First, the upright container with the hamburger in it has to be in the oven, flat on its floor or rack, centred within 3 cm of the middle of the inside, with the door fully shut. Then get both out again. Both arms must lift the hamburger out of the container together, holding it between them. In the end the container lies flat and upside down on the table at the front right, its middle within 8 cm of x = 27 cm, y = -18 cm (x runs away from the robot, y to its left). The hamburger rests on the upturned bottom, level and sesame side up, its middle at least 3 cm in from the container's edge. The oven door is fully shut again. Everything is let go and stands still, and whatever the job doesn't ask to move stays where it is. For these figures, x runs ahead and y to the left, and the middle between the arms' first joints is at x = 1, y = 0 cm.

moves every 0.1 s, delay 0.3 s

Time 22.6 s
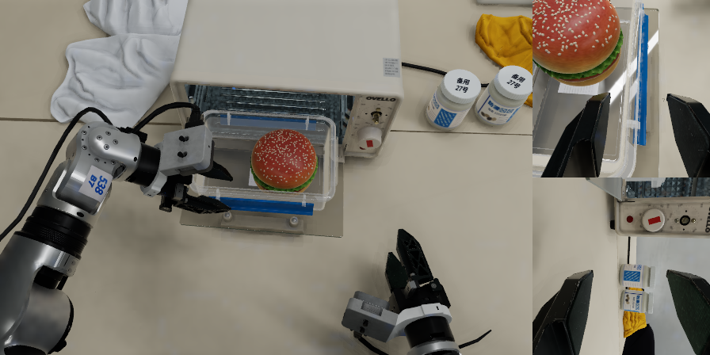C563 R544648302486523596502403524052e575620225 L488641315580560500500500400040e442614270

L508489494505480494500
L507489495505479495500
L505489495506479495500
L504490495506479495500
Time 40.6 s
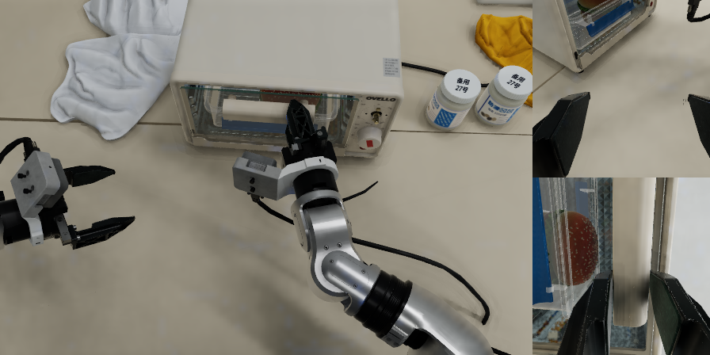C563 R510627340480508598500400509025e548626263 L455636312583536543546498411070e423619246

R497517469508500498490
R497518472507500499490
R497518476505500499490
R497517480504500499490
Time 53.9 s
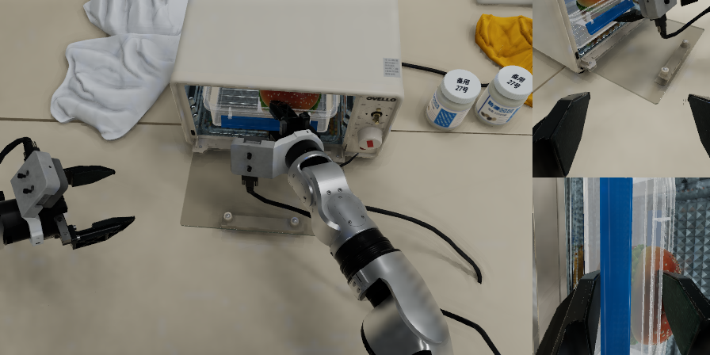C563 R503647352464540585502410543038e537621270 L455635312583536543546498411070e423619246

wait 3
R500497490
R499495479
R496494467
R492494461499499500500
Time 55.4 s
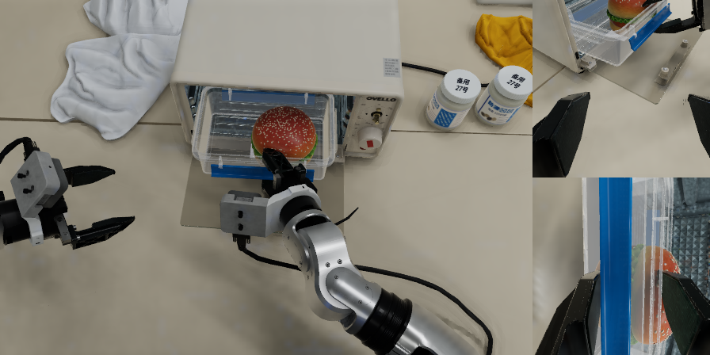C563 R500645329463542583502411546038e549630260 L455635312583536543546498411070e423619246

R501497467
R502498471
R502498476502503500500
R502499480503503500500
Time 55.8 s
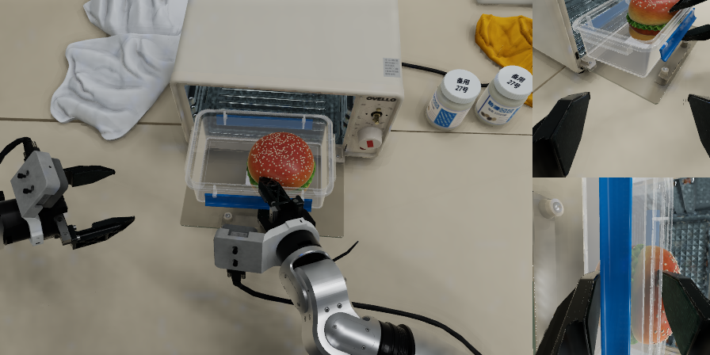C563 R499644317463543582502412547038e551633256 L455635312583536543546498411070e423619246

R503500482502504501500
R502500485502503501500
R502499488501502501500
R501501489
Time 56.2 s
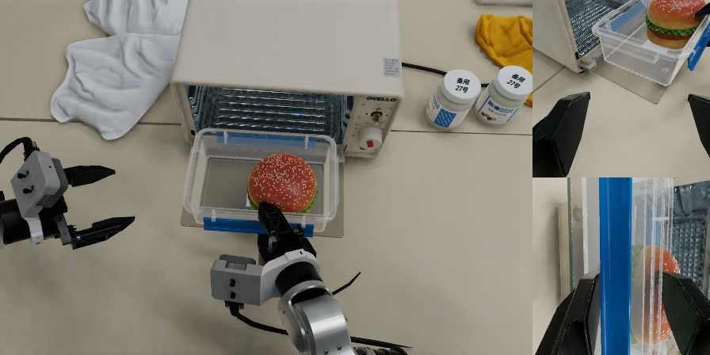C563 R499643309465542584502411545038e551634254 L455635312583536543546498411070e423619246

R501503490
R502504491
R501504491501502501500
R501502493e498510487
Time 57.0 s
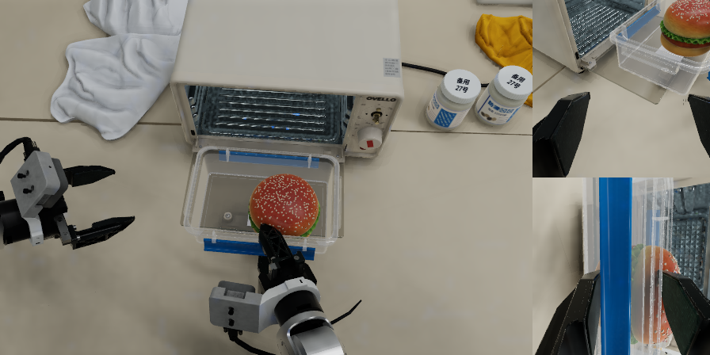C563 R499645302466541585503410544038e551636251 L455635312583536543546498411070e423619246

R502500499
R502500499
R502500499
R502500499
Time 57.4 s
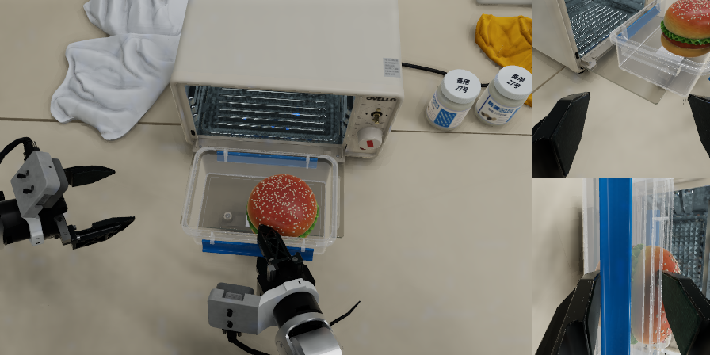C563 R499645302466540585503410544038e551637250 L455635312583536543546498411070e423619246

R502500499
R502500499
R502500499
R502500499
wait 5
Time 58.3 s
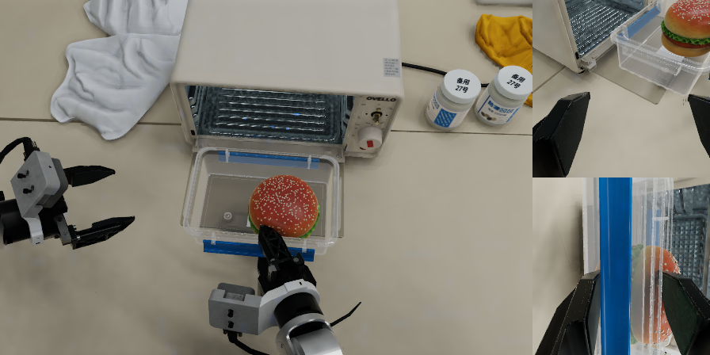C563 R500645302467540585503410544038e551637250 L455635312583536543546498411070e423619246

hold
hold
R501500498500499500522 L500500500500501500490
R501500497500499500522 L500500500500501500490
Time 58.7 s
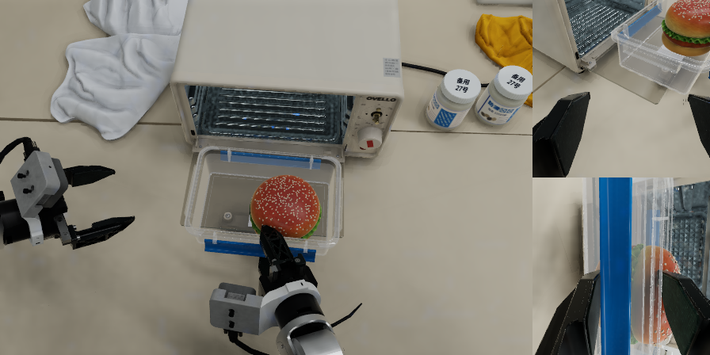C563 R500645302467540586504410544038e551637249 L455635312583536543546498411070e423619246

R507498486499492500513 L500501500500500501495
R515496477499486499500 L501503499
R516491481491489502500 L501502499
R510484489484494505500 L500502499
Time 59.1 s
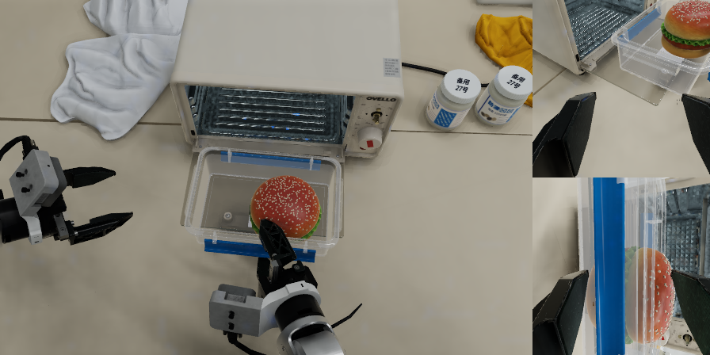C563 R500643302465538586504409542059e552637248 L455635312583535542546498411061e423619247

R511483498479501505500 L509502499499504503500
R517486502476504503500e498488521 L519501499498509506500
R517488503474506504500e495487522 L526502499497512508500
R517487504475506504500 L528505498496512509500
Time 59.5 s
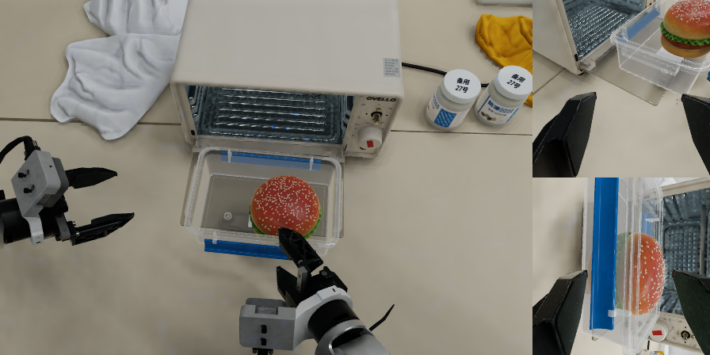C563 R506639297456545578502414551060e561632246 L456635312583536542546499411061e423619247

R517492506474506503500 L527507497496512509500
R517497507473505503500 L528506497496512509500
R515500508473504504500 L527506498496512509500
R514501510474502505500 L527506498496511510500
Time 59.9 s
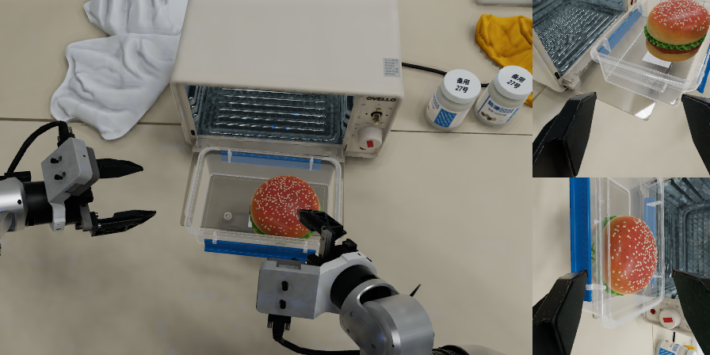C563 R510632299457562566509430571060e560626255 L465633312585543531533501406061e426617253

R512503511474501505500 L526506498496511510500
R510504512474500506500e503479509 L525506498496511510500
R508504511476499506500e503477509 L523506499496510509500
R506505508478499505500 L519506499496509508500
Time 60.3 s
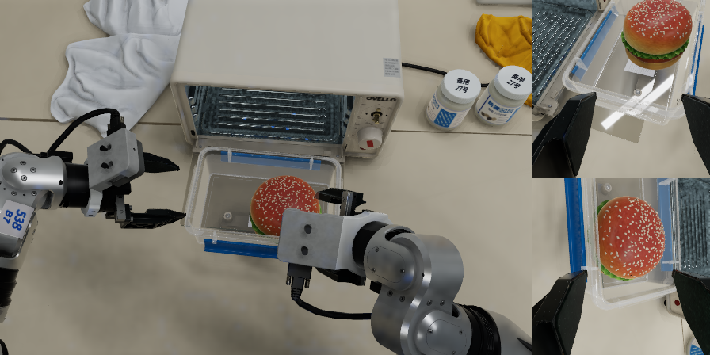C563 R515631302456576548515454587060e560620260 L475633312584552517518502402061e430615260

R504505506481499505500 L516505499497507507500
R503504503487500503500 L509504500498504505500
R502503501489500503500 L508503500499503504500
R502501501491499502500e503485503 L508502500499503503500
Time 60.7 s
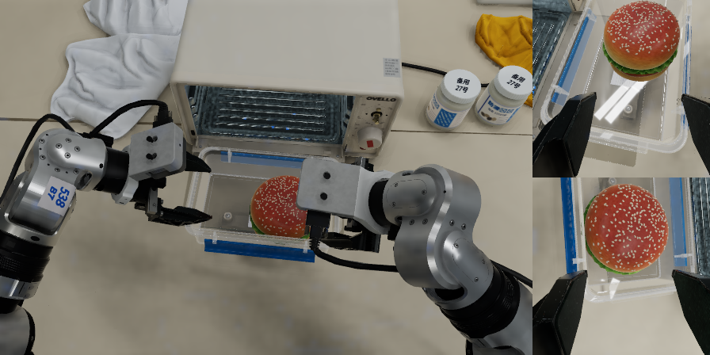C563 R518632307452583528517477596060e560614263 L484633311580560504505500400061e435613266

R502500502490499503500e503482503 L510501500499504503500
R502502501490499503500 L509501500499504503500
R501502502490500503500 L509501501499504504500
R503500503491501503500 L509501500500504504500
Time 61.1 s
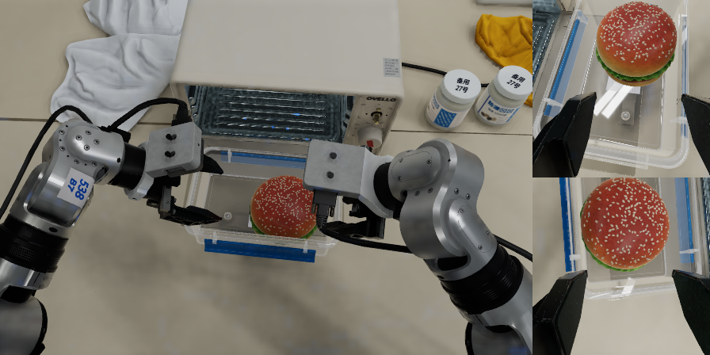C563 R519633309450585519517488598060e559611265 L487634311578563499500499400061e439612268

R502499501492500503500 L506501500500503503500e504491504
R501499499495500502500e502489500 L503501500e501493502
R500498499497500502500e503490499 L503500499
R499498498 L503500500
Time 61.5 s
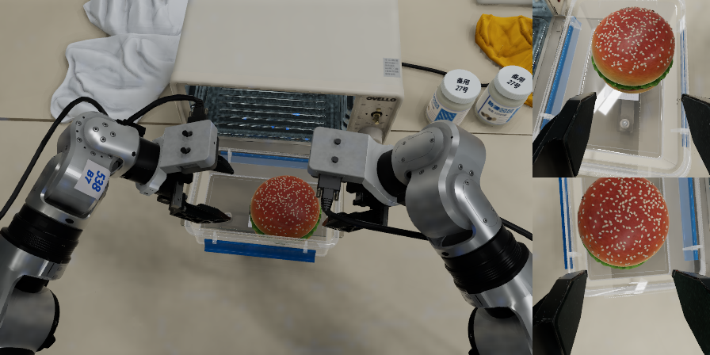C563 R520634310449585512517497598060e559608266 L489634311575566496496498400061e441611270

R499498498 L503499500
R500497499 L503499500
R500496499 L503498500
R500496499 L503498500
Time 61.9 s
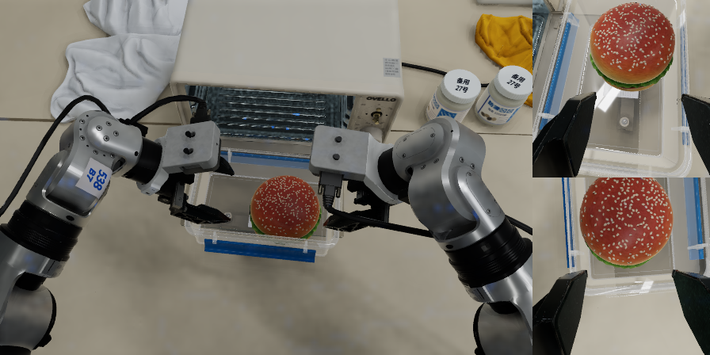C563 R520635310448585510517499599060e559606266 L489634311575566495496498400061e441609270

R501496499 L503499500
R501496500 L503499500
R501497500 L503499500
R501497500 L503499500
R500496499 L503499499
R500496499 L502498500
R500496499 L502498500
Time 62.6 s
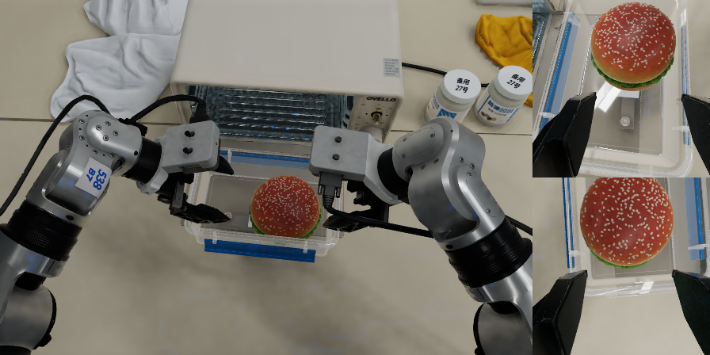C563 R520635310448585510517499599060e559606266 L489634311575566495496498400061e441609270

R496506501 L505510501
R491516502 L509523502
R492523502 L508528502
R495523501 L505527502
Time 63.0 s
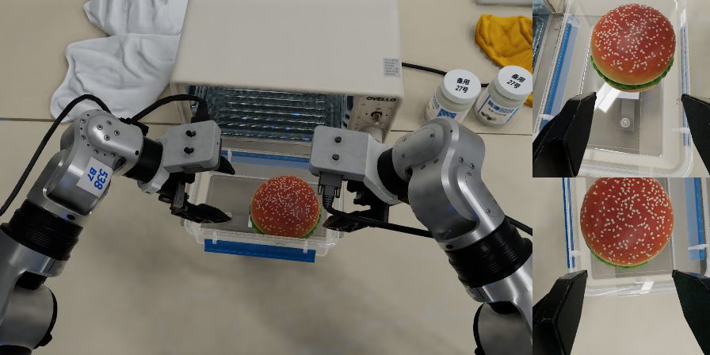C563 R520635310448585510517499599060e559607266 L490635311575566495496498400061e441610270

R495517501e500502499 L505519501
R493512502e499499501 L508514501
R489507500 L510507501
R487504501 L512505500
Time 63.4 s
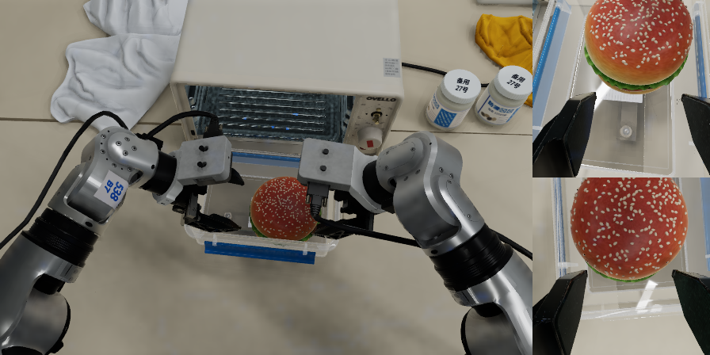C563 R517642310448585509517500599060e558610266 L492643311576565495495497400061e443614270

R487502501 L512504500
R488501502 L513502500
R490499501 L511500499
R492497500 L509498498
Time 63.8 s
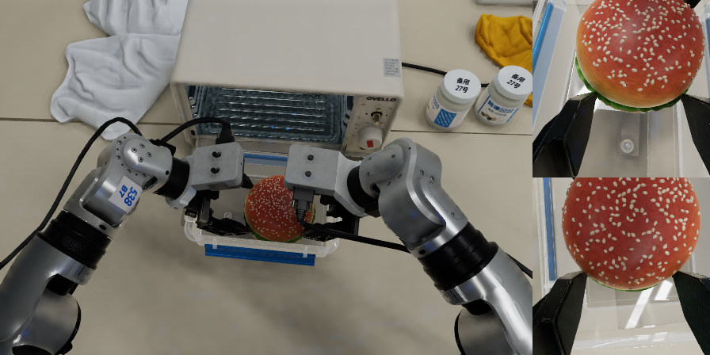C563 R514646311448585509517499599060e556611267 L496646312575566495496497400061e445615271

R493486499 L509487497
R493476498500498502500 L509477496501503499500
R492465497500497502500 L510466494501504498500
R493459495499497503500 L510459492500504498500
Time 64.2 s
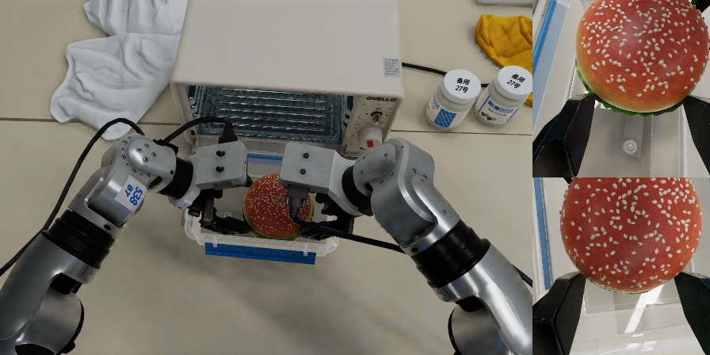C563 R513646312449586511520500598061e555610268 L496646313574567497499497400061e445615271

R493457494499497503500 L510456492500504498500
R493458493498498503500e499468502 L510457491499504498500
R493473494498498502500e499477501 L509472492499504497500
R493489494497497503500 L509486493499504498500
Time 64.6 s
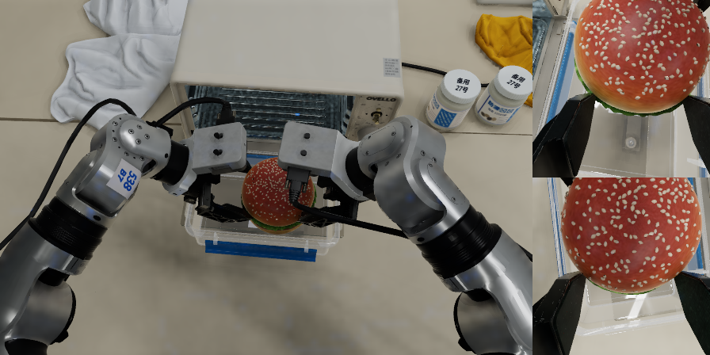C563 R513635312450586512520498598061e555604269 L496635313573568499500499400061e445610272

R494498495497497503500 L508495494499504498500
R494498496498497502500 L508495495500504498500
R493498497499497502500 L509495495501504498500
R494498497499498502500 L509495496501504498500
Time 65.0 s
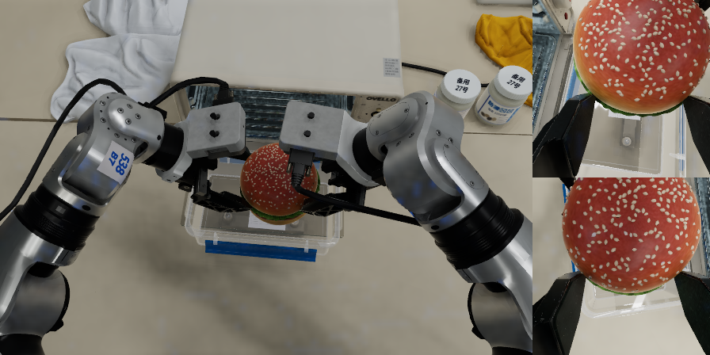C563 R513626312449585512520498598062e555597270 L496627312574568498500498400061e445605273

R494497497499498502500 L509495496501504498500
R493497497499498502500 L509495496501504498500
R493498497499498502500 L509495496501504498500
R493497497499497502500 L509495496501504498500
R494497497499497502500 L508495496501504498500
R494497497499497502500 L509495496501504498500
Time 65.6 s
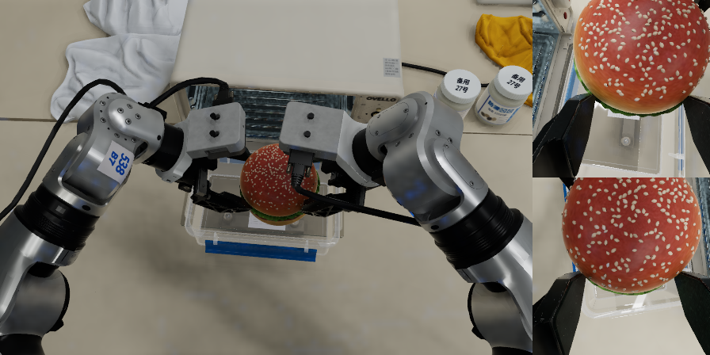C563 R513627311450586512520498598062e555597269 L496628312573568498500497400061e445605273

R493497497499497503500 L508495496501504498500
R493497497499497503500 L507495496501503498500
R485497485499496506500 L499495483501502497500
R476497473500495509500 L491496471501501497500
R474496471500494509500 L491495468500501497500
R474493470500494510500 L491494467501501496500
R473493468501494510500 L488495466501501495500
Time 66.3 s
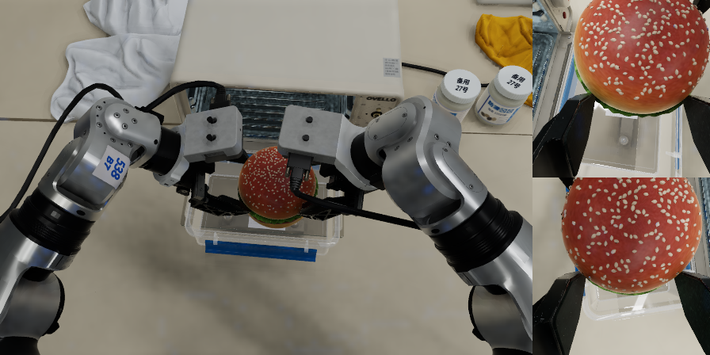C563 R511627309448585511519499598062e555598269 L494628310574567499501497400061e442606271

R475493470501494510500 L490495468501502496500
R475492470501494510500 L490494468501501496500
R474493468501494511500 L488495466501500496500
R475494470501494510500 L490496468501501496500
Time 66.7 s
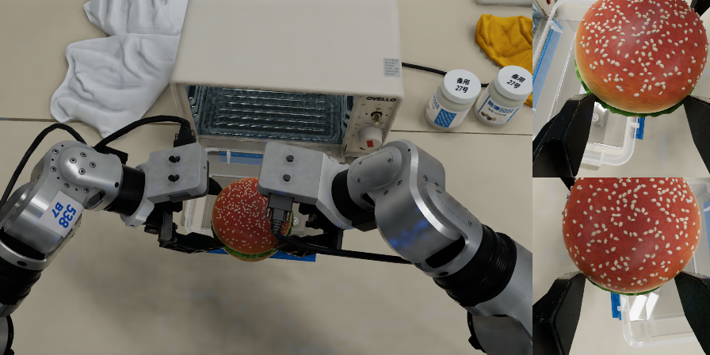C563 R504628300441580510516500599062e557604268 L487628300576565501504497400061e432608263

R477499471501494509500e491518500 L491500469502501495500
R476505470501493509500e489522498 L490506468502501495500
R481503477501494507500 L495503476502502496500
R487512485501496505500 L501509486504503496500
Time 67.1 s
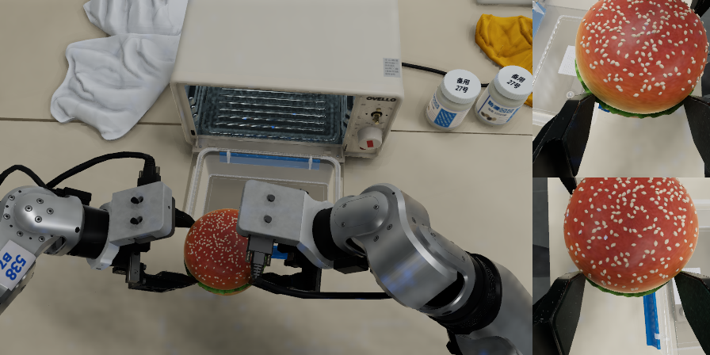C563 R497628290434574509513500599062e555611268 L480628290577564504508497400061e424608253

R490524489501496503500 L503520490504502496500
R490527489500495503500e509515488 L502523490503502497500
R490525491501494503500e510509488 L502522493504502498500
R490525490500494503500 L503522493503502498500
